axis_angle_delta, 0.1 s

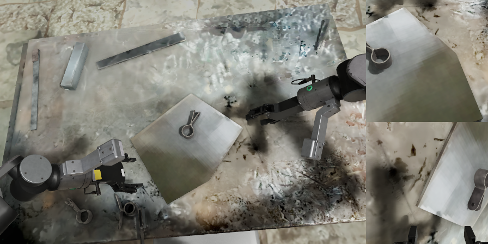R 416 -179 91, 6 65 -76, 8 75 66, 54. L 299 170 87, 14 -61 -78, -98 -22 0, 65. Camera 134 -9 820, 37 5 -93, -7 -99 -8

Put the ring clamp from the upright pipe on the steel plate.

right position: 0.0 0.0 0.0; rotation: 0.28 -0.91 -0.31 0.1; gripper: 5.5
left position: -4.4 5.4 -1.2; rotation: 0.14 0.13 -0.98 3.6; gripper: 6.5
